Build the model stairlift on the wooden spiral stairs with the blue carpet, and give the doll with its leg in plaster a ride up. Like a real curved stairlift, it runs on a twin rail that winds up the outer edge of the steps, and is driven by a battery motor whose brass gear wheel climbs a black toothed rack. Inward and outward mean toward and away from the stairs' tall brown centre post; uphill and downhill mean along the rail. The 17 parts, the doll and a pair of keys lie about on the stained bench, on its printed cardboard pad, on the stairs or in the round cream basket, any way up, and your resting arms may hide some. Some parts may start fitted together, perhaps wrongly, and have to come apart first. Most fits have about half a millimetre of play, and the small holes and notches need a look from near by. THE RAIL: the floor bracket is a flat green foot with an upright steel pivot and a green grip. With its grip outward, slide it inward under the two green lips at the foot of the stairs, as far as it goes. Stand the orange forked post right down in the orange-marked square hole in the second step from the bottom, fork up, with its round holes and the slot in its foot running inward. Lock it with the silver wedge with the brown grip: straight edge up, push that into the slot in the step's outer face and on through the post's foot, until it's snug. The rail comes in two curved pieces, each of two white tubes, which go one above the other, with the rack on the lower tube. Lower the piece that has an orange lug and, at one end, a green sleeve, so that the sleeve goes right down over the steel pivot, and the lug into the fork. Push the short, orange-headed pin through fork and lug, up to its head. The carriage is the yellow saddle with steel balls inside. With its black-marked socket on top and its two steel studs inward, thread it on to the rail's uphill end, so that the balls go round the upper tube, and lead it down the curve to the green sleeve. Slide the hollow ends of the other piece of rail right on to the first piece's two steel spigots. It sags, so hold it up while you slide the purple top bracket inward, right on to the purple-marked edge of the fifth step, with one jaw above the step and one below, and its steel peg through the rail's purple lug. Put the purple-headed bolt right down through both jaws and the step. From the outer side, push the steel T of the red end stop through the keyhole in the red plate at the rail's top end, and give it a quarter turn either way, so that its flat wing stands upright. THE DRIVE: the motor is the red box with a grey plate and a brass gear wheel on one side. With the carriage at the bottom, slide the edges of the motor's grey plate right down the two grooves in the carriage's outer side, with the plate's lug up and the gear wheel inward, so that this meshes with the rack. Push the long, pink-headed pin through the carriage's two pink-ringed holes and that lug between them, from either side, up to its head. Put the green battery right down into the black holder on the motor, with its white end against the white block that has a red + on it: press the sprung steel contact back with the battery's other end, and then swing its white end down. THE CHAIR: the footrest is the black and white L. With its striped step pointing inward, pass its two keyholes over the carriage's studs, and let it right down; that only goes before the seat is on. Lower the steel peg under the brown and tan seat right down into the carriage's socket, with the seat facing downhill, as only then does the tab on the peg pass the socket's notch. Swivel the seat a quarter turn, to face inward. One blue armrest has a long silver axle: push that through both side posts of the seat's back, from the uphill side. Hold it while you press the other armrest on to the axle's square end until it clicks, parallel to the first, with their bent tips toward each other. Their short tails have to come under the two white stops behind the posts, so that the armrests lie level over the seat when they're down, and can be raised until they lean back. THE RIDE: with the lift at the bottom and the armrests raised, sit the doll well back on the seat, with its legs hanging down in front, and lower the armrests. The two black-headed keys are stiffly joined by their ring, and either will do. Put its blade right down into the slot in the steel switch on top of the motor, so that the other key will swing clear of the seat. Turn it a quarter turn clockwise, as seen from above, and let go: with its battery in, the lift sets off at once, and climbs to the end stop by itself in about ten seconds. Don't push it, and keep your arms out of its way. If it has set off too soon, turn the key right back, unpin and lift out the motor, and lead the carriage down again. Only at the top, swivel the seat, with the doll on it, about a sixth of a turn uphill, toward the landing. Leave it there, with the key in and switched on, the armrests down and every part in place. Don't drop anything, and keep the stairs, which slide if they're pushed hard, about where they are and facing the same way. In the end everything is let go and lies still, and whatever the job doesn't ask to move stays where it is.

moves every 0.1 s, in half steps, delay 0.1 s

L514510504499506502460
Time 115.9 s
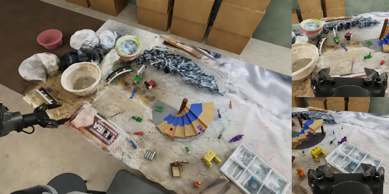C558 R612680241507560580599506487090e541644118 L408679343565555552564497423090e349646220

L527520509499512504460
L553540518496524507460e467448574
L571556524495532512476e462436606
L584568524494538514488
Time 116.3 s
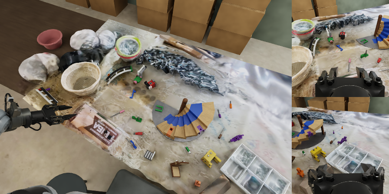C558 R612680241507560580599506487090e541644118 L416684346569558544554499416045e346642229

L584570526494540514495
L585570530494540514500
L585570528494538516500
L585570528494538516500
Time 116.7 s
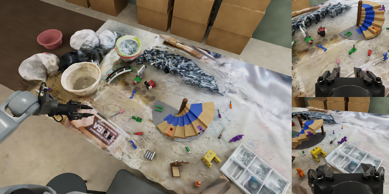C558 R612680241507560580599506487090e541644118 L434697352572566521528500404037e343634259

L587570527496538516500
L585572528497538518500
L584572526497538518500
L585570528497536519500
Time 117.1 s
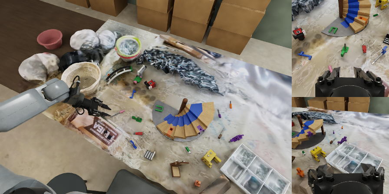C558 R612680241507560580599506487090e541644118 L456711359566575497496499400036e355629294

L583572529499536519500
L574562527501532516500
L561556524501526516500
L540538518501518512500
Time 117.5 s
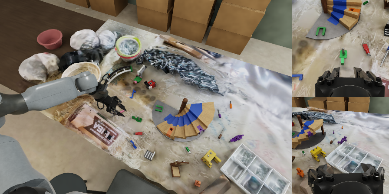C558 R612680241507560580599506487090e541644118 L472723364554583483473498404036e372627316

L528526511500512506500
L507516509
L501508504
L496504501
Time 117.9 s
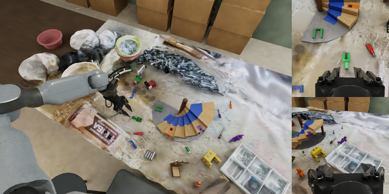C558 R612680241507560580599506487090e541644118 L476726365551584480468497405036e380628322

L498504499
L498504499
L498504499
L498504499
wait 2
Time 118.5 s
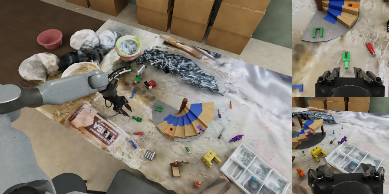C558 R612680241507560580599506487090e541644118 L475726365551584480468497405036e380628322

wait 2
L506514500
L512528499
L519538493
L521538492
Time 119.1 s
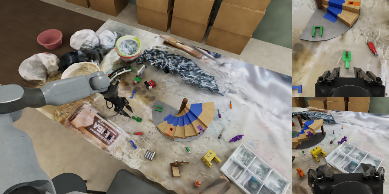C558 R612680241507560580599506487090e541644118 L477730365551584480468497405036e382629323

L519532493
L515526494
L510512497
L503504497
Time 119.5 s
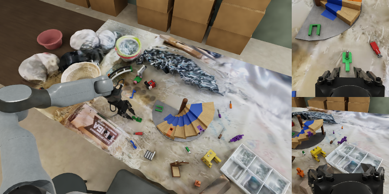C558 R612680241507560580599506487090e541644118 L480736364550584480468497405036e385631325

hold
hold
L502498499500498500464
L502498499500498500464
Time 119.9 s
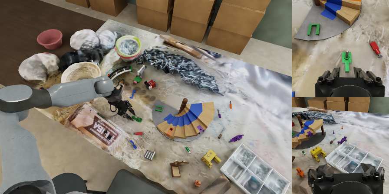C558 R612680241507560580599506487090e541644118 L480736364550584480468497405025e385631325

L502498499500500500475
L502498499500500500491
L502498499500500500491
L502498499500500500491
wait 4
L502480499
L500460500
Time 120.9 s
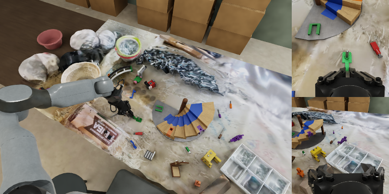C558 R612680241507560580599506487090e541644118 L480736364550584480469496405010e385631325

L504446505
L507444509
L521462523
L532480539
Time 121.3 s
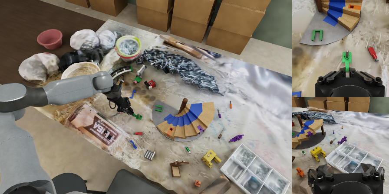C558 R612680241507560580599506487090e541644118 L481726365550584480469496405010e387628326

L554496566502498501491
L568502585
L567506581
L552508575502496501491
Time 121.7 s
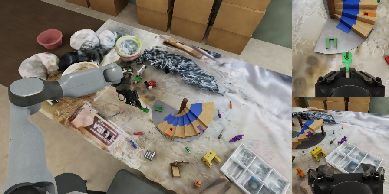C558 R612680241507560580599506487090e541644118 L493726376550585481468497405010e398629331

L533522551501494502491
L525532528
L509540510
L507536504
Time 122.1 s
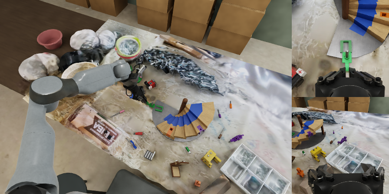C558 R612680241507560580599506487090e541644118 L500731385549585482470497405010e410632335

L502520501e511498503
L501508502e507492502
L497500505
L499498504
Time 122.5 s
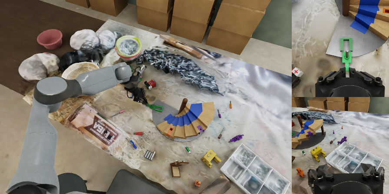C558 R612680241507560580599506487090e541644118 L500734384549585482471497404010e412633335

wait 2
L501500502
L502502501500496500491
L506504500
L509504495
L507504494
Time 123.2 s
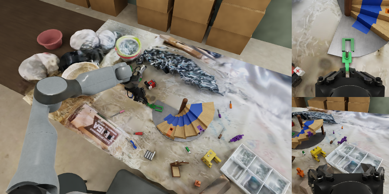C558 R612680241507560580599506487090e541644118 L501734385549585483472497404010e412633335

L507504496
L509502495e511492503
L509502495e513490503
L506500498
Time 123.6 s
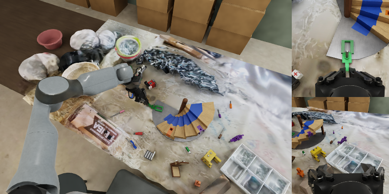C558 R612680241507560580599506487090e541644118 L503735384550585483472497404010e413632335

L508500498
L508500498
L508500498
L504500501
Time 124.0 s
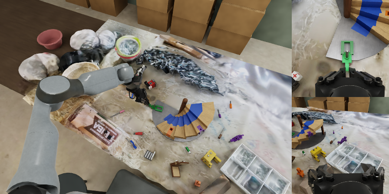C558 R612680241507560580599506487090e541644118 L503735384549585483472496404010e414632336

hold
hold
hold
hold
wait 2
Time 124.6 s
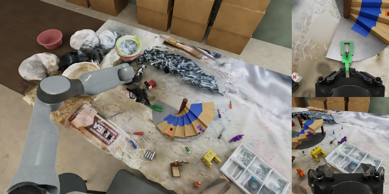C558 R612680241507560580599506487090e541644118 L504735384549585482472496404010e415632336

L510500499
L518500497
L526500495
L525500493
L523500493
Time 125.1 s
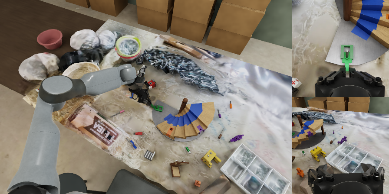C558 R612680241507560580599506487090e541644118 L507735383549585483472497404010e417632336

L521500494
L513500496
L509500495
L507500494
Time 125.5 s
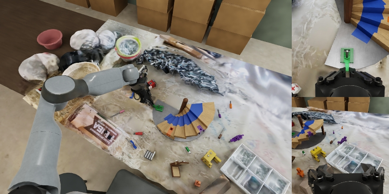C558 R612680241507560580599506487090e541644118 L510735383549585483473497404010e419632336

L507500494
L507500494
L507500494
L507500494
L507500494
L507500494
L507500494
L507500494
L507500494
L507500494
L503500497
L502500499498504499491
L500500500
L495500504
L491500505501502502491
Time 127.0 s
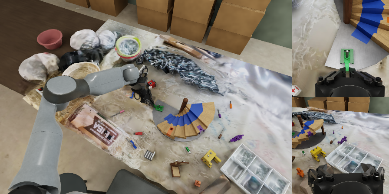C558 R612680241507560580599506487090e541644118 L510735383550585482471496404010e420633336

L491500505
L493500504
L492500502e504490501
L492500502e504490501
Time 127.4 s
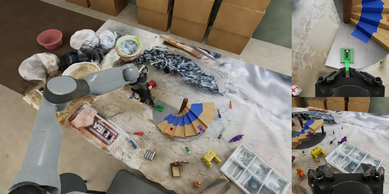C558 R612680241507560580599506487090e541644118 L510735383549585481470496405010e420632336

L492500502
L494500502
L496500501
L496500501
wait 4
L500502500
L504502499
L508500498
L510500497
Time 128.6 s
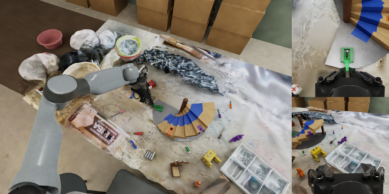C558 R612680241507560580599506487090e541644118 L509735383549585482470496405010e420631336

L512502497
L515502496
L513502496
L511502495
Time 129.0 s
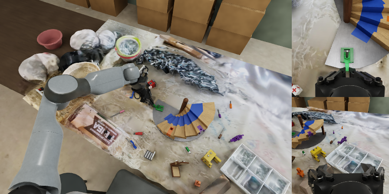C558 R612680241507560580599506487090e541644118 L510735383548586482470496405010e421631337

L509502495
L509502495
L507502496
L507502496
L507502496
L507502496
L507502496
L505500496
L503500497
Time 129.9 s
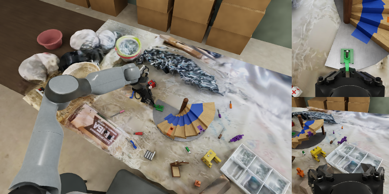C558 R612680241507560580599506487090e541644118 L511735383549585482470497405010e421631337

hold
hold
L501500498498500501508
L504500499
hold
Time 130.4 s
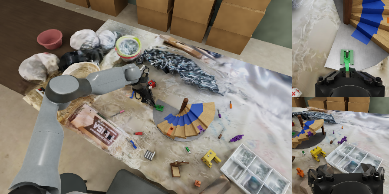C558 R612680241507560580599506487090e541644118 L511735383549585482470496405010e422631337

hold
hold
hold
R500500500500500500460 L502500499500500500514
R500500500500500500460 L502500499500500500512
